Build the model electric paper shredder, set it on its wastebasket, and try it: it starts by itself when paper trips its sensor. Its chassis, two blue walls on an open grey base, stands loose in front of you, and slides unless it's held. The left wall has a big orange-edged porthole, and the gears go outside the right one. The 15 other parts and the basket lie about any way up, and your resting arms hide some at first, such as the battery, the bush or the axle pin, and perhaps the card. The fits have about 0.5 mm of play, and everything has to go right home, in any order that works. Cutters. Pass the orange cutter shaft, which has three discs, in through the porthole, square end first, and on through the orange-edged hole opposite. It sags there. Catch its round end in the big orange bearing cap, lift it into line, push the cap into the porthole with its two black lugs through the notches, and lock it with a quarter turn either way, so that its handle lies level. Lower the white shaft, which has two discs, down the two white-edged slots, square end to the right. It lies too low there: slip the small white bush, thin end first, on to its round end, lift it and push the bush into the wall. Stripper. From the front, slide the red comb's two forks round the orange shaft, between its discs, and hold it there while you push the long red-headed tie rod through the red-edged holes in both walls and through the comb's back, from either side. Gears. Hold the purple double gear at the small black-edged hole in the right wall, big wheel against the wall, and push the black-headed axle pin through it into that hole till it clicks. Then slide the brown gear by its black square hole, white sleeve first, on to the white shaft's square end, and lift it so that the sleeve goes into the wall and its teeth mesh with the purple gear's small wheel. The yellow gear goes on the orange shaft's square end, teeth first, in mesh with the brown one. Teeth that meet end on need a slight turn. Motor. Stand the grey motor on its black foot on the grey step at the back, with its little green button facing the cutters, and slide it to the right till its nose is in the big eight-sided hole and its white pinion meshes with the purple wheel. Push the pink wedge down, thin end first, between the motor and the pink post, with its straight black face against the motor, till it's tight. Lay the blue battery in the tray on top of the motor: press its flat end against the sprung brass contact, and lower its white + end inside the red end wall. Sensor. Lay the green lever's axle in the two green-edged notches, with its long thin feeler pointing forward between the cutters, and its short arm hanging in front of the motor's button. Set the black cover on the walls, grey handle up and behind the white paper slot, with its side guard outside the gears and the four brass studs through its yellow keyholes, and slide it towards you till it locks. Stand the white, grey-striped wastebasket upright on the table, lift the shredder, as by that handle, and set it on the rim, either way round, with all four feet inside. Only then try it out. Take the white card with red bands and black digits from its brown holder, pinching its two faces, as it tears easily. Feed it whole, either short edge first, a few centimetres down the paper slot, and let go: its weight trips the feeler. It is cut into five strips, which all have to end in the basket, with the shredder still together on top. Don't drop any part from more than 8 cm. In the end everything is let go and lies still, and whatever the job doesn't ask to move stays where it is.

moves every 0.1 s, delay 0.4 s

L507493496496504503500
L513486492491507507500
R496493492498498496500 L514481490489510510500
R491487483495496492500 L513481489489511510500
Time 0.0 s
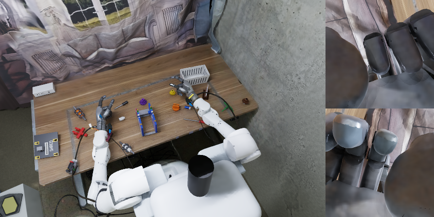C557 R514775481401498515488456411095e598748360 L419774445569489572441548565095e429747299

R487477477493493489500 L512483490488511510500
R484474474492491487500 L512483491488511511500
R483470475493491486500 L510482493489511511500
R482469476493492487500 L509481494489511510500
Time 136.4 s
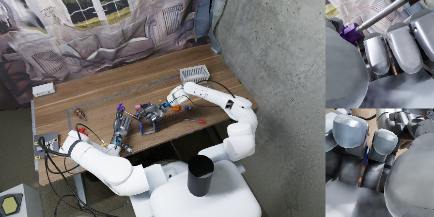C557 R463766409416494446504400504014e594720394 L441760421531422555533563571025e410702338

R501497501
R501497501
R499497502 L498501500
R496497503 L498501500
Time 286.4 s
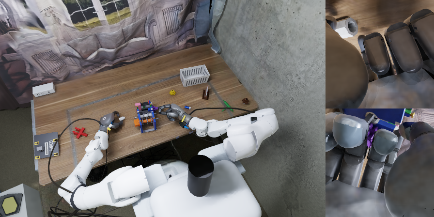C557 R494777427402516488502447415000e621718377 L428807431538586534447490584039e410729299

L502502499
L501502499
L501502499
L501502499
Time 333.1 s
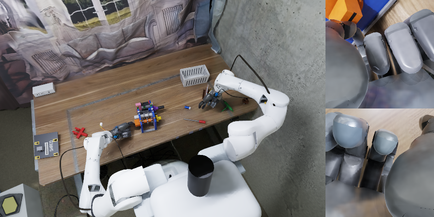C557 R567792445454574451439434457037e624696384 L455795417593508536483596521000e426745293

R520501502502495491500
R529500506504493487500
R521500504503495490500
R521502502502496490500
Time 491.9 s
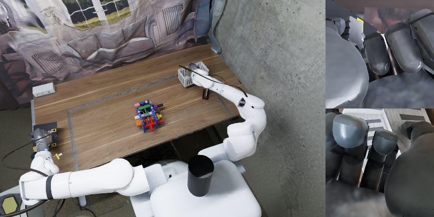C557 R558781502561570538547507412001e608714391 L321777385417553516497468595020e396685293

R494495493501492500500 L510476515503504494490
R494495493500492500500 L513478514502505495490
R491495490500489501500 L523484514501508493490
R492494488501487501500 L528480518501510491490
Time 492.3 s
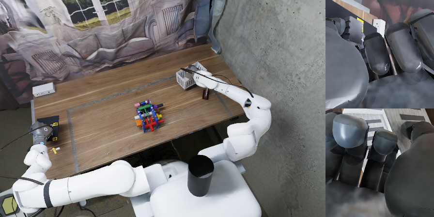C557 R555780497554570546560507420001e614711388 L328768392425562524502466594020e397680287

R492495487501487500500 L528479519502510492490
R491496487501487500500 L528481518501510493490
R491496487500487500500 L530486516501510493490
R495497492500492500500 L518490511501507496490
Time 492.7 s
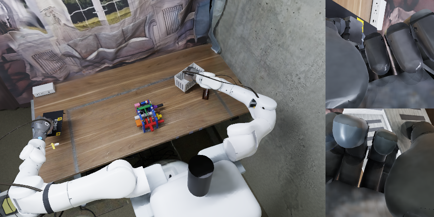C557 R553779493547571553570507429001e618708386 L336764396434568531508466594020e397678285

R495497493501492500500 L519491510500507497490
R492496491501490500500 L526492511500509496490e499501502
R491498487500488500500 L534490515501511495490e499500504
R494498491500492500500 L523493511501507496490
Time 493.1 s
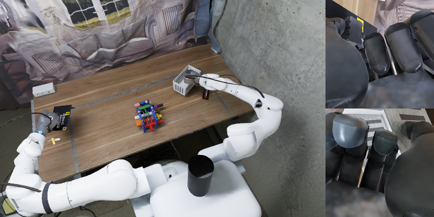C557 R550779488538571559580506440001e622705383 L347758402445573540517463592020e397676286

R495498492501492500500e504502495 L524498508500508497490
R492498490501489500500e504502494 L530497510500510497490
R491498487500488501500 L535495513500511496490
R495496494500492501500 L524496509500508497490
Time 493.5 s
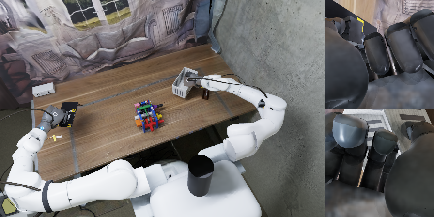C557 R548778484530571564587507452001e624703382 L357755406454576545525462589020e397674288

R495497494501492500500 L525497509500508498490
R493497492501490500500 L530498510500509499490
R492498488501488501500 L537497512500511498490
R494498493501492501500 L527498508500508498490
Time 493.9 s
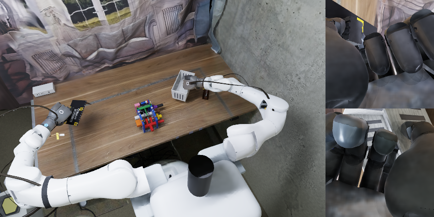C557 R545779479520571567593507465001e626703380 L368754410464578551535460585020e396672291

R496499493500492500500 L526499508500508499490e499501507
R493500490500489500500e499505499 L531499509501510500490e499501508
R492500489500488500500e499506498 L539498512502511499490
R494498494501493501500 L526500508501508500490
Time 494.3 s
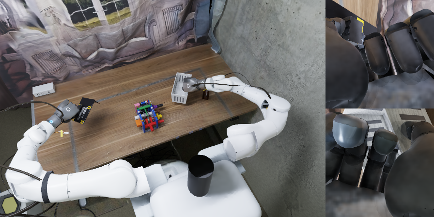C557 R543778475511570570597508478001e626702379 L379753414471578555544459580020e396671295

R494498494501493501500 L527501507500508500490
R493499492501490501500 L531500509501509501490
R492501489500488500500 L539499511501511501490
R494500494500492500500 L528500507501507501490
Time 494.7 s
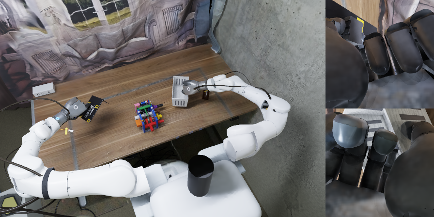C557 R541780471501571570599507491001e626702379 L390752417479578559553458574020e396670299

R493500494500492501500 L527500507501507502490
R492501493501489501500e495509502 L531501508502508503490
R491503490500488501500e494511502 L539500511502510503490
R494501494500493501500 L528500507501507501490
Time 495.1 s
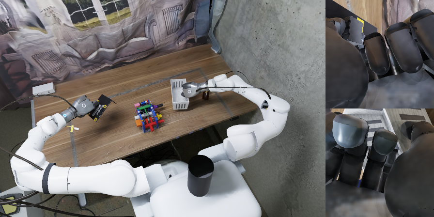C557 R539781467492571570600507505001e626703379 L402752420484576563562458567020e396669303

R495502496501493501500 L527501507501507502490
R494504494501489500500 L532502508502508504490
R492506492500488501500 L540502510502509505490
R493502497500493501500 L528501506502506503490e500503507
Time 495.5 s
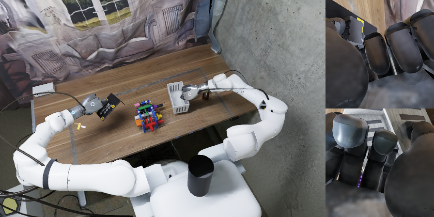C557 R536782463482571568598507519001e624706380 L413752423488575566570459559020e396668307

R496503501500496501500 L528501506502506503490e500504506
R497506501501497501500 L531503508502506504490
R497509501501497501500 L540503509503508505490
R497506500 L529502506502506504490
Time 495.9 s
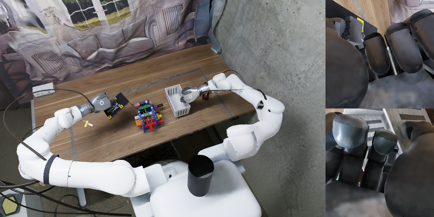C557 R535785460473571565595507532001e622707382 L424752426490572569578462550020e397667311

R497502500 L529503505502505504490
R497497502 L532504507503506506490
R497497501 L541504507504507507490
R497497501 L529503505503505505490
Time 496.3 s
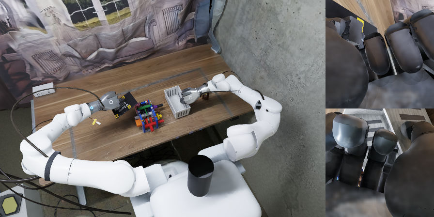C557 R535789460470571564593507535001e621709382 L436753429492569572584466543020e397667315

R497497501 L529503504502504505490
R498498501 L532505507503504508490
R498498501 L542505507505506509490e505503516
R499498501 L530504503503505505490e503505510
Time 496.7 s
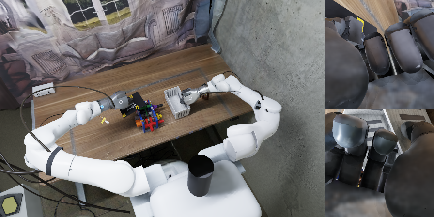C557 R535789460470571564593507535001e621709382 L447755432491565576589472535020e399666320

L529507502503503505490
L529510505504502508490
L535509503504503508490
L524506500502503505490
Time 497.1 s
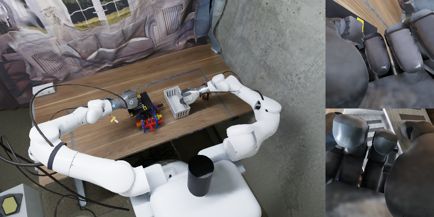C557 R534788460470570564593508536001e621709382 L458756435488560579594480529020e401666326

L517508499502502504490
L513510501503501505490
L514511500502501504490
L513509499501501503490
